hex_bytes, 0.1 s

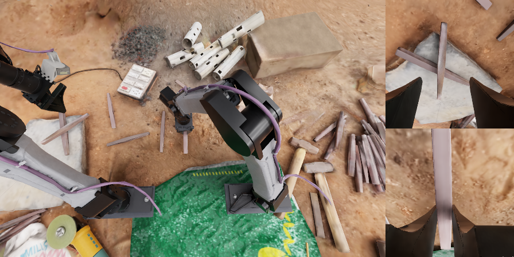R -29 635 228, 2 99 12, 100 -2 4, 19. L -502 465 272, 12 98 18, 82 0 -57, 63. Camera 676, 1 93 36, 100 -1 0

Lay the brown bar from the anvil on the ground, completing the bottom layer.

80180480680F7FD801FFF7BD81686B7CE7E5808473
